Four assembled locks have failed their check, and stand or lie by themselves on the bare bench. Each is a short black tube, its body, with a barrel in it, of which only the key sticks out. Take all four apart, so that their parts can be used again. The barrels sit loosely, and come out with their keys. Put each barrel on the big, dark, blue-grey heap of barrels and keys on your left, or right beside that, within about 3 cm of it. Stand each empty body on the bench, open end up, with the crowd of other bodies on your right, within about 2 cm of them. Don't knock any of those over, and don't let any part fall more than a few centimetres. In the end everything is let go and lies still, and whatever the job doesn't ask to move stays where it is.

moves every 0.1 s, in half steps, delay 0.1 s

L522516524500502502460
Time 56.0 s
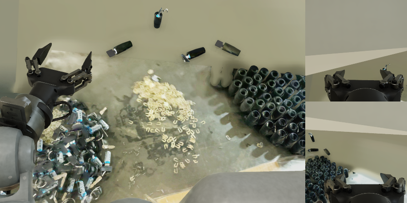C564 R664654332466558575591498542090e665622188 L470655354523526594597497478089e458662202

L544532546500504504460
L572548571498508504460e434494568
L587558586498510504463e422494593
L596568591495512506475
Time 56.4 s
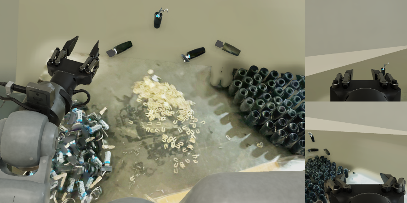C564 R664654332466558575591498542090e665622188 L480662365524527593597499475042e451663212

L596570593495510506487
L596566595495510506500e485528629
L596566595495510506500e497526630
L592566594497510506500
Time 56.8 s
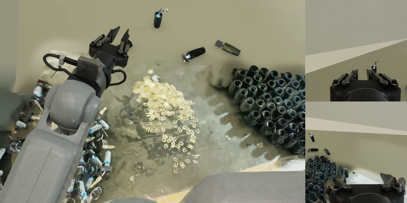C564 R664654332466558575591498542090e665622188 L499675384529531591595503468023e445668236

L590566592497508506500
L570554574498506504500
L551540557498504504500e518506572
L523522530e500496540
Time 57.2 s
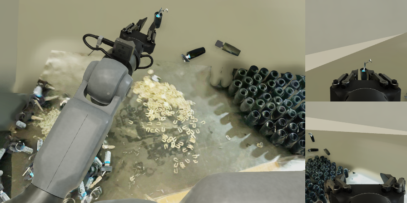C564 R664654332466558575591498542090e665622188 L514686399533532589593505464023e451674255

L509508509
hold
hold
hold
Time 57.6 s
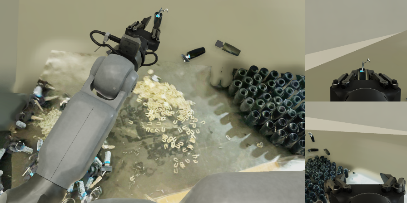C564 R664654332466558575591498542090e665622188 L517689403533533588593507463023e452674261

hold
L508508523
L516514544
L516518546
L513518539e508496541
L508514527498500500492e499492530
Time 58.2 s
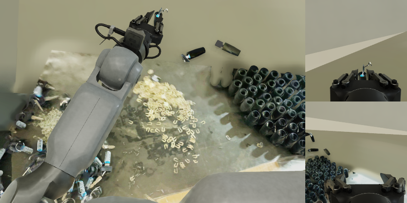C564 R664654332466558575591498542090e665622188 L520691410533533588593506463023e455674266

L505508516500502500492
L501504508500500500480
L502504502500500502484
L502494500500500500493
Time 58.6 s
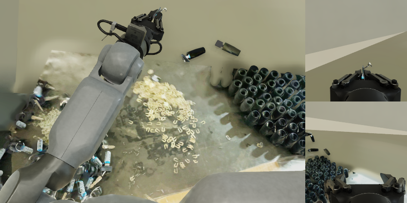C564 R664654332466558575591498542090e665622188 L521693414533533588593506463006e455673270

L500488500e485486509
L500470500e481482512
L502454500
L506448501
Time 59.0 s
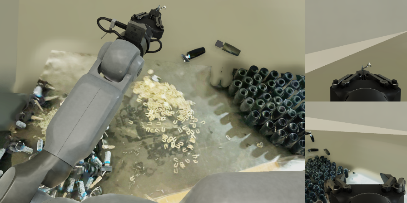C564 R664654332466558575591498542090e665622188 L521689414533534588593506463003e453671271

L502446502
L500466502e485484511
L500484500e487488507
hold
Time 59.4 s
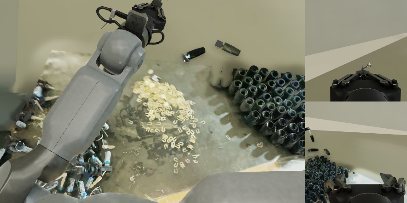C564 R664654332466558575591498542090e665622188 L521682414533533588593506463003e451669273

hold
hold
hold
R470508517500498500460 L489494469491510511498
R439516533498494500460 L473486439484518521498
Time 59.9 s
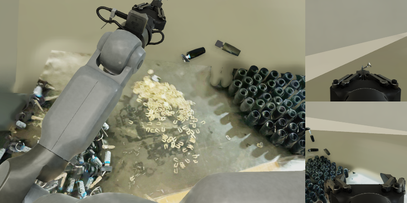C564 R663654333467558575591498542085e666621189 L521682412534536587592507461003e448666273

R397524551498488500460e547470538 L453466414482524526498
R378530562498486500478e563458556 L450466389477528528498e365328484
R362542558494482499490 L442472380479528528498
R360540562496482500500 L441486374482528526498
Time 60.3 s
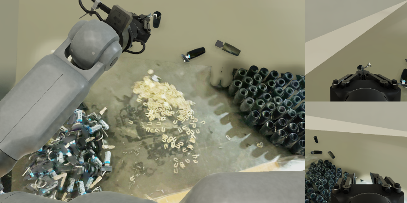C564 R646659344464558572589498546041e675618198 L511678393540555573582515444003e429644269

R358534566498482500500e583470626 L447498369480526518498
R358534564498482498500e583456650 L443498373480524516498
R356542560494482497500 L443498373480522516498
R354540559494480499500 L439500374479520516498
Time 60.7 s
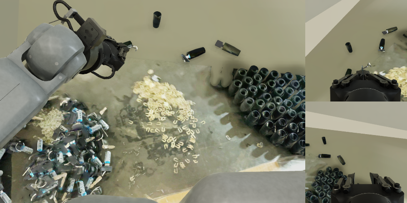C564 R621666358458559569585498553039e689613223 L499677366543571556567516428003e417617254

R358536564498480498500 L443506375474518518498
R362538564498482496500 L441512376474516522498
R358540560496482496500 L446522385470512525498
R360540560496482496500 L449530393467508527498
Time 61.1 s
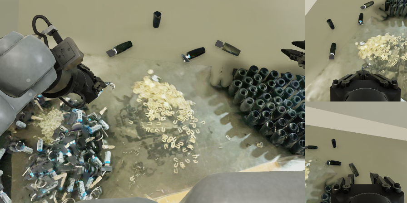C564 R598672370453560564580499560039e696606256 L488679342540583538557511418003e415598240

R360542560496482496500 L460532410469504527498
R360542560496482498500 L463536416469500529498
R360540562496484498500 L474546435474500524498e535386577
R364540564498484498500 L482552452480502516498e526438573
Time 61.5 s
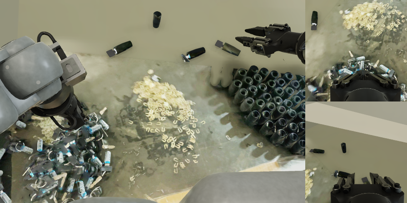C564 R569680385447563557573499568039e683600297 L477686321520597515554502416003e420574246

R362536562498484498500e395522623 L490550475491500507498
R362538562498486498500 L497546492
R362536560498486500500 L500526498e511482533
R368538559496486500500 L500506500e525454536
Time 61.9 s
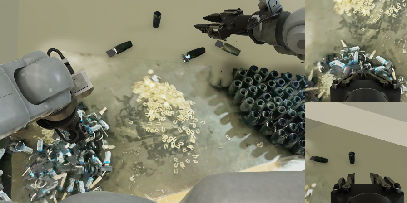C564 R544687399443564552567499575039e663603320 L476696317516598510554499416003e422569255

R393530549498490498500 L494500501
R414522537500492498500
R453514514 Le515476517
R482506502 Le515476517
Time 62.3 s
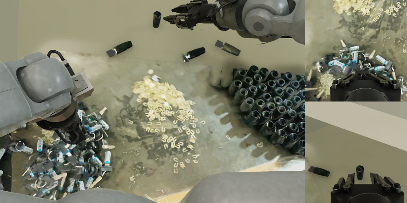C564 R525692408440565547562500579039e646606331 L476696317516598509554499416003e425563259

hold
hold
hold
hold
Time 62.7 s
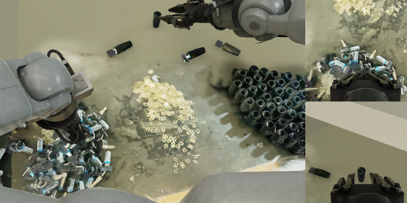C564 R524692408440565547561500579039e644606332 L475696317515598509554500416003e426561260

hold
hold
hold
hold
